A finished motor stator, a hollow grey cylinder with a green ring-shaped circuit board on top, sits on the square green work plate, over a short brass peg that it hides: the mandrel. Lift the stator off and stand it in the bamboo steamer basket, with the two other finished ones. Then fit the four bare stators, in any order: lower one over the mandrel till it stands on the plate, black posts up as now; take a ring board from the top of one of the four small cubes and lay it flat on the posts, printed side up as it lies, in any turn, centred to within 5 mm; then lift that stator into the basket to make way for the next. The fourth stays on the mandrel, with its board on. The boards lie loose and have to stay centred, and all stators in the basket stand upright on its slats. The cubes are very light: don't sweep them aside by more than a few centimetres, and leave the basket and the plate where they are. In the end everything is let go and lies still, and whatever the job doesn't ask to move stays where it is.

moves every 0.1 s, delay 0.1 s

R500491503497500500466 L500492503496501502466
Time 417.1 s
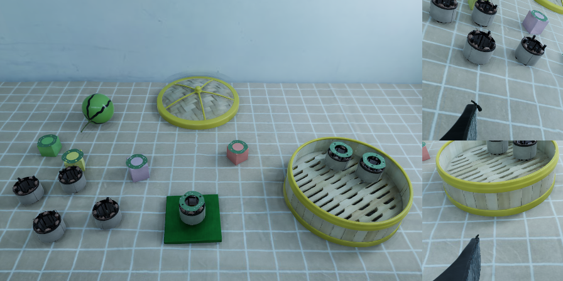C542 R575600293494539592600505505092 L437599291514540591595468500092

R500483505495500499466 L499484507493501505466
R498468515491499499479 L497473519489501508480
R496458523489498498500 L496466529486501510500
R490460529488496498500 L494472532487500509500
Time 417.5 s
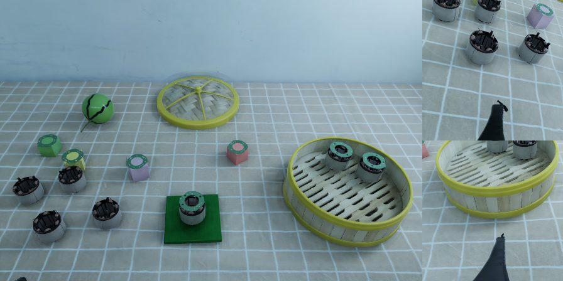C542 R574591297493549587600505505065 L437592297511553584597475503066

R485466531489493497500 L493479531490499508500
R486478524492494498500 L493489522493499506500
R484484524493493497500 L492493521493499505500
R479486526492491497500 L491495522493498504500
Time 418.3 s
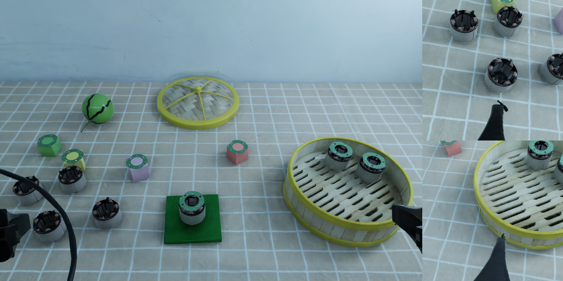C542 R559580315480565573597502525065 L431588312501568573599487510066

R463497523494489497500 L488501524494498503500
R462499522494488496500 L489501524494498502500
R461501519494489497500 L488503524494498502500
R461503518495489496500 L487505523494499503500
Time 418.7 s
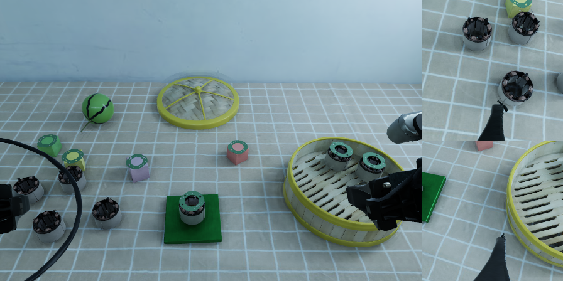C542 R548581321474571565593502536065 L428589319498573569599490513066

R460506516495489496500 L487506523495499503500
R460506515495490496500 L487508522495499502500
R461508514496490496500 L487507522495499502500
R461509513496490496500 L487508523495499502500
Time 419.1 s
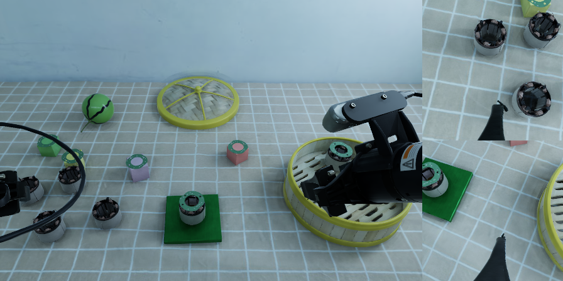C542 R535584326469576557589501547065 L424593325495578563599493516066

R461511511496490496500 L487509523495499502500
R460512510496491496500 L487510522495499502500
R460515508496491496500 L487511520495500502500
R461516508496491496500 L487512520495500502500
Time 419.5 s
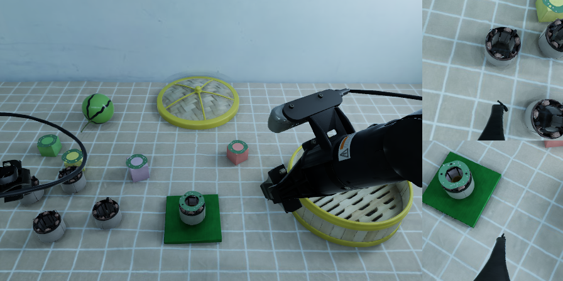C542 R522589329467581549583500555065 L420597332494581558598495518066

R462518508497492495500 L487513519495500502500
R463519507497492495500 L488514519495500502500
R475512505498495497500 L492509513497501502500
R479512505498496497500 L493509512497501502500
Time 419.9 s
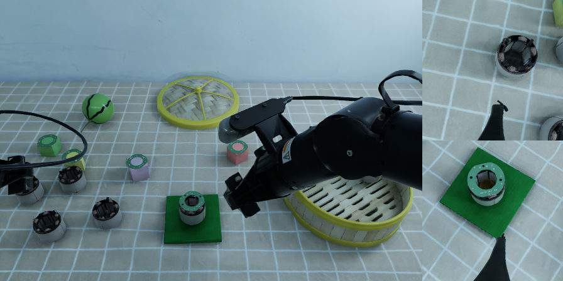C542 R509596330467584542578499563065 L417602338492585553598497519066

R480512505499496497500 L493509512497501501500
R480512505499496497500 L492509512
R486508503499497498500 L494506509
R489507504499498498500 L496505507499501501500
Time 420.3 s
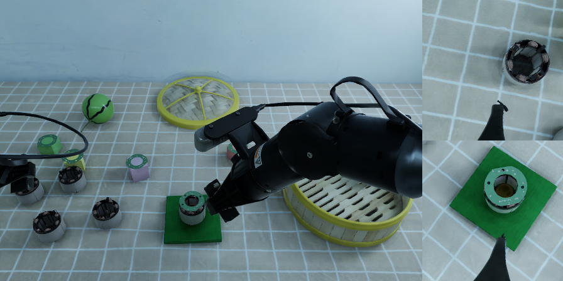C542 R504601332468586539576499565065 L415605340492586550598499518066

R490506504499498498500 L497503508
R490507504 L497503509499500501500
R491506503500498498500 L496503509
R492505503 L497502508
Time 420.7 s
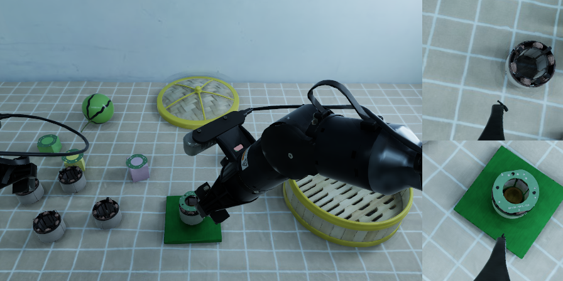C542 R502603332468587537575499566065 L414607341492587549598500517066

R492504503500498499500 L497503506
R492504504 L497502507
R492504504500498498500 L497502507500500500500
R494502502 L497500507
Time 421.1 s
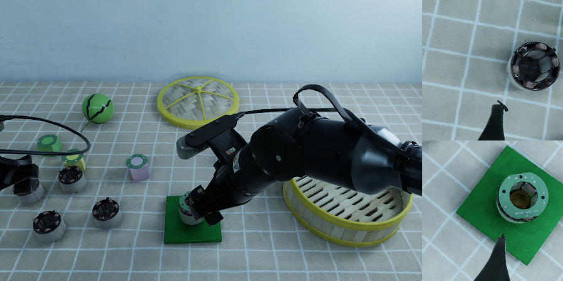C542 R500605333469588536574499567065 L414609342492588547598500517066

R496500501 L497498506
R499499501 L498498505
R499498502 L498498504
R499498502 L499499503
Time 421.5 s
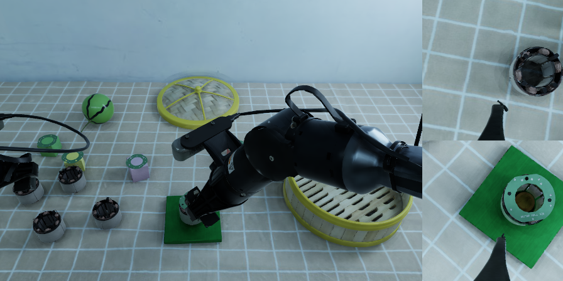C542 R499606333469588536574499567065 L413608343491587548598500518066

R499499502
hold
hold
hold
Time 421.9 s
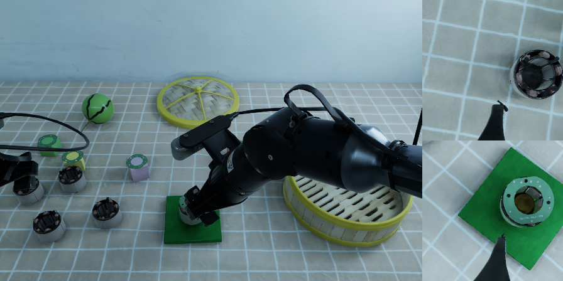C542 R499605333469588536574498568065 L413608343491587548599500517066

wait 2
R493508503 L500508506
R486516506500499501500 L501516512
R483522509 L501521516
R483521510 L500520516
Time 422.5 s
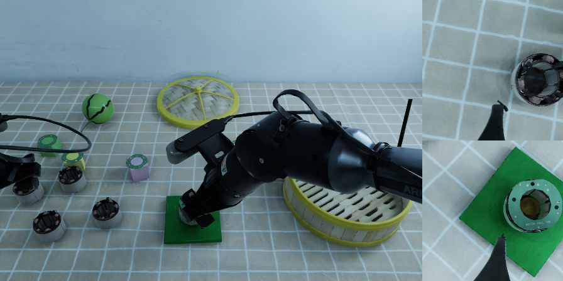C542 R496610334470589535573497569065 L412613346491588547598500517066

R484517510501499502500 L500517515
R488509507 L501510510
R491507506 L502508508
R492506506 L502507507
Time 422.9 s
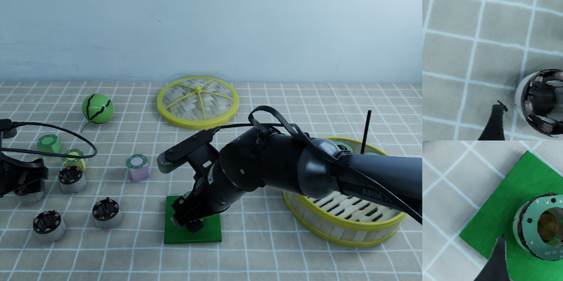C542 R493616336470589535572497569065 L412618349491588547598500518066

R492507506 L502507507
R493506505 L502507507
R493505505 L502506506
R494505505 L502506506
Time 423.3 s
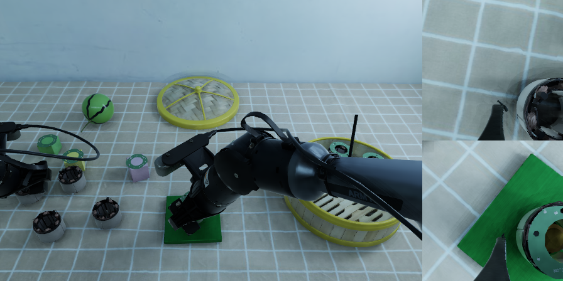C542 R492619338470589535572497569065 L412621351491588547598500518066

R494505505 L502506506
R494504504 L502504505
R495501503 L503502503
R496499502 L503500502
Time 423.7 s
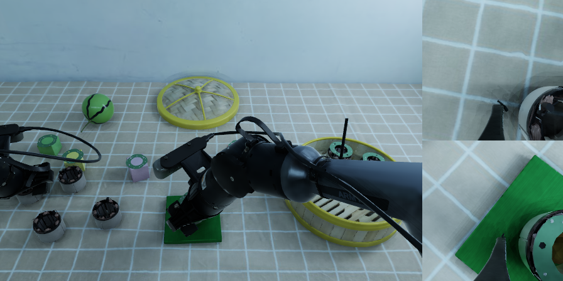C542 R491621339470589535572497569065 L411622352491588547598500518066

R497497502 L503499502
R497497502 L503499501
R497498502 L503499501
R497498502 L502499501
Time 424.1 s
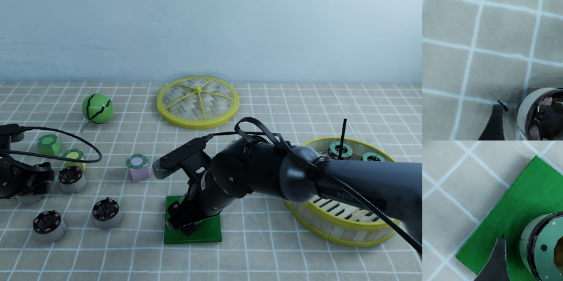C542 R491621339470589535572497569065 L412622352491588547598500518066

R498498501
R498499501
R499499500
hold
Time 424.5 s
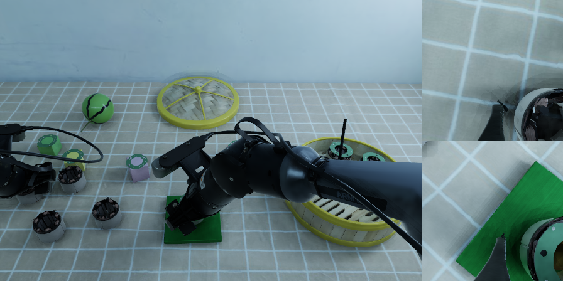C542 R490620339469588536572497569065 L412622352491588548598500518066

hold
hold
R500500500500500500474 L500500500500501500473
R500500500500500500474 L500500500500501500473
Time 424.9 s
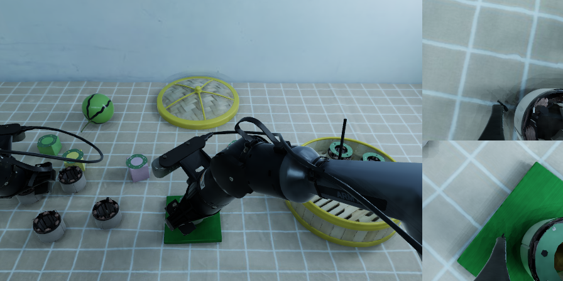C542 R490620339469588536572498569049 L412622352491587548598500518050

R500500500500500500486 L500500500500501500486
R500500500500500500493 L500500500500500500493
R500500500500500500493 L500500500500500500493
R500500500500500500493 L500500500500500500493
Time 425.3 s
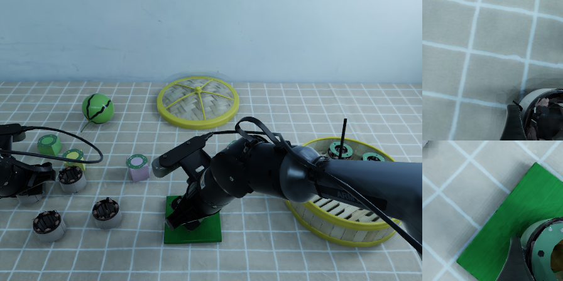C542 R490620339469588536572498569046 L412622352491588548599500517046

R498492502 L500492502
R495485505 L499483505
R496474504 L500473504
R497464504 L500463504
R507459504501504501490 L506456503502502500490
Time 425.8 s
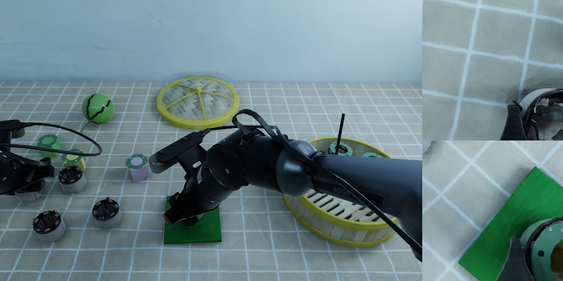C542 R489617340471590533572498570046 L412617353492589545599500517046

R516455506502508502490 L512453501502503501490
R527460508503513502490 L524461498502507501490
R536469511503516501490 L534470496502509500490
R544478513503518500490 L539481495502511500490
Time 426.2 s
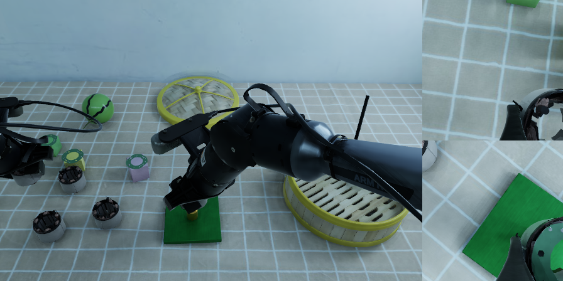C542 R494607340472589537578499562046 L419608352495588546599500511046

R547486511502519500490 L541487494502511500490
R547488510501519500490 L542492492502511500490
R546488510502519500490 L542494490501511500490
R545486511503519500490 L542494491501511500490
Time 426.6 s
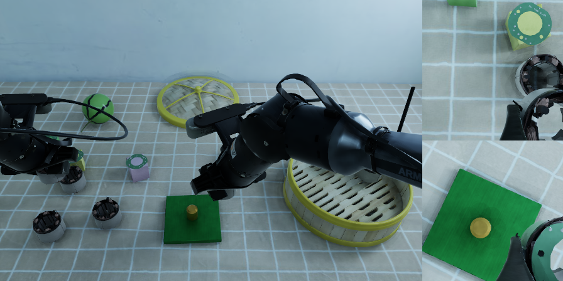C542 R507606343481589541589498545046 L432606350501589546600500498046

R546486510503519500490 L541493493502511500490
R546486510502519500490 L541493492502511500490
R547487510502519500490 L541493492502511500490
R547488509502519499490 L541493492502511500490
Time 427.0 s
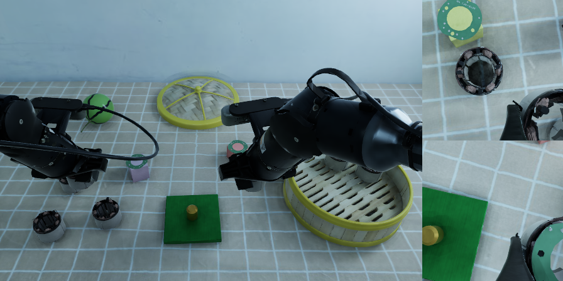C542 R521603346491589545597498524046 L448606347508589546598500482046

R548488509502519499490 L541493493502511500490
R548488508502519499490 L540493493502510499490
R548488508502519499490 L540493493502510499490
R548488508502519499490 L541493493502510499490
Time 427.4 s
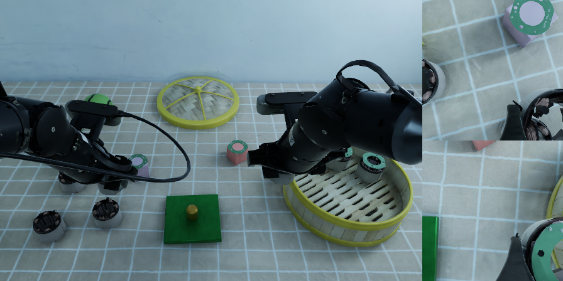C542 R535602348500589546600498504046 L462606343514589544595500469046

R548488507502519499490 L541492494503510499490
R548488507502519498490 L542493495502510500490
R548489506502519498490 L542494496502510500490
R535490504501513498490 L528495499502507500490
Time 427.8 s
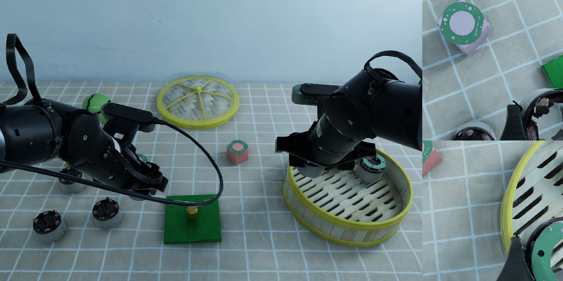C542 R546600351509589545599497486046 L474606341519588543591500459046

R532491504502512499490 L524496499502506500490
R531491504502511499490 L523497499501506500490
R531491505502512499490 L525497498501506499490
R525491503502509498490 L518496499501505499490
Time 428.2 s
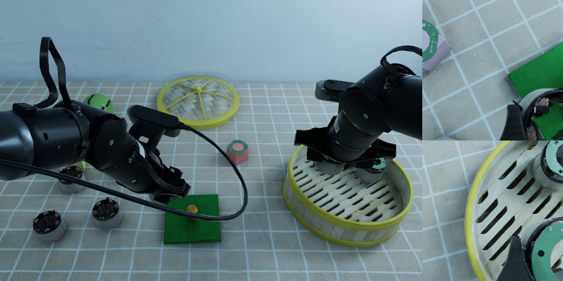C542 R554601352514589543597497475046 L482606340522588541588500452046

R521493503502507498490 L514498500501504500490
R519495503502506498490 L513499501502503500490
R519496503502506498490 L513500501502503499490
R518497503502506498490 L512499501502503499490
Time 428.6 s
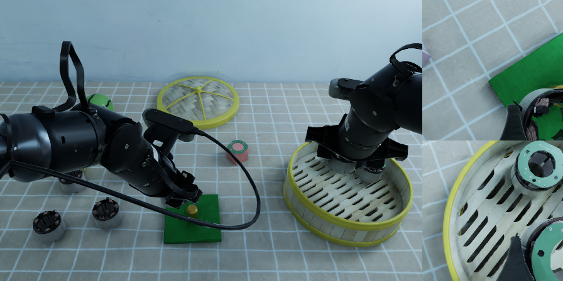C542 R558600352517589543595497468046 L486608338523589540586500449046

R516498502502506498490 L511498502502502499490
R516500502501505498490 L511497503502502499490
R516501502501505498490 L512497503502502499490
R515502502501504498490 L511496504503502499490
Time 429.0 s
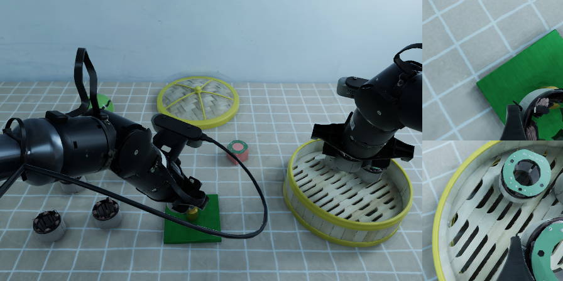C542 R561601353519588543593497464046 L488610338524589539585500447046

R513501501501503498490 L508495504503502498490
R510500501 L506494504503501498490
R508498502 L504493505503501499490
R507498502 L503494504
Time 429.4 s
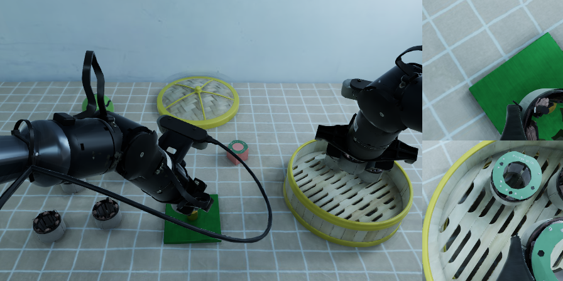C542 R562601353520588542593497462046 L489610338525589539584501446046

R507498502 L503494504
R506498501 L503494504
R504499500 L503494503
R502499500 L502495503
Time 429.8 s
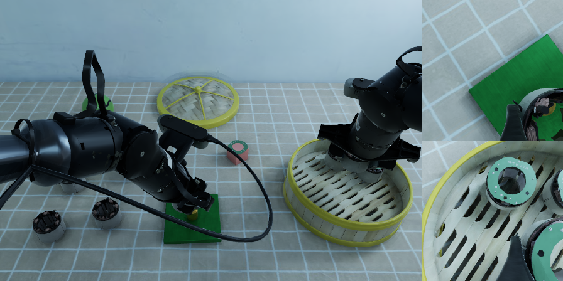C542 R564601353522588543592496462046 L490609338525588540584501445046

L501497502
L500498501
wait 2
R501501500 L502501500
R502504499 L504503500
R502507499 L506504500500501499490
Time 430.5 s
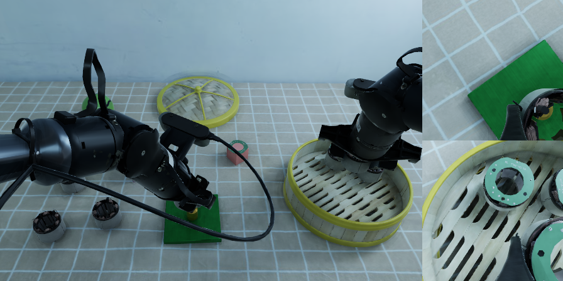C542 R564602353522588543592496462046 L491609339526588540583501445046

R502508499 L505507500
R502508499 L503510500
R501508500 L501511499
R501509500 L500510498
